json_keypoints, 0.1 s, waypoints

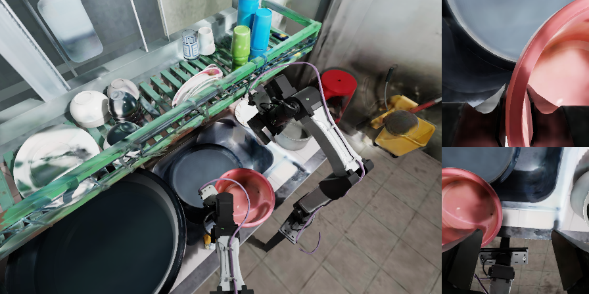R 279 -280 296, 46 -2 -89, 0 -100 2, 87. L 274 -9 59, 66 -32 -69, -25 -95 20, 19. Camera 72 188 966, 37 -39 -84, -73 -68 0
{"right": {"points": [223.9, -277.7, 402.7, 279.3, -226.4, 295.2, 279.0, -333.3, 297.2]}, "left": {"points": [195.6, 28.8, 141.1, 269.5, -27.9, 62.8, 279.2, 9.5, 54.9]}}

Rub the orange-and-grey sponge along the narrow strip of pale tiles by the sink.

{"left": {"points": [196.2, 28.0, 186.4, 276.2, -23.3, 112.4, 281.1, -4.6, 107.5]}}
